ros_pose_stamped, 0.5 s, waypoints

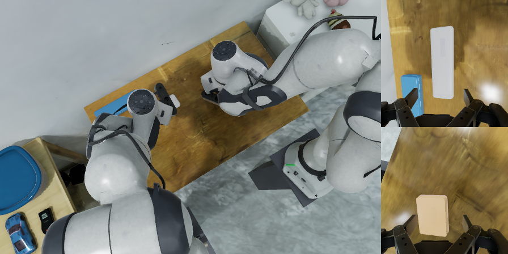R 352 -181 64, -14 -11 -98, 83 53 -18, 87. L 461 132 82, 20 0 -98, -98 1 -20, 88. Camera 125 140 1103, 20 -12 -97, -51 -86 0
right_pose: {position: {x: 0.3517, y: -0.1808, z: 0.0636}, orientation: {x: -0.480, y: -0.873, z: 0.083, w: 0.036}}
right_gripper: {position: 0.0870}
left_pose: {position: {x: 0.4606, y: 0.1323, z: 0.0824}, orientation: {x: -0.701, y: 0.706, z: -0.073, w: 0.070}}
left_gripper: {position: 0.0877}

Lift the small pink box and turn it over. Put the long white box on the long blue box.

right_pose: {position: {x: 0.3345, y: -0.1935, z: 0.0693}, orientation: {x: -0.468, y: -0.879, z: 0.084, w: 0.044}}
right_gripper: {position: 0.0877}
left_pose: {position: {x: 0.4616, y: 0.1014, z: 0.0751}, orientation: {x: -0.706, y: 0.701, z: -0.078, w: 0.068}}
left_gripper: {position: 0.0875}
